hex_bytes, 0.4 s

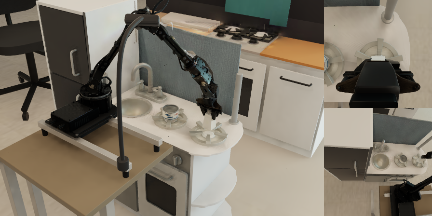R 169 642 1064, 21 94 27, 79 1 -62, 30. Camera 732, 0 50 87, 100 0 0

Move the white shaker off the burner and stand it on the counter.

9766048177A380A8EBFFF
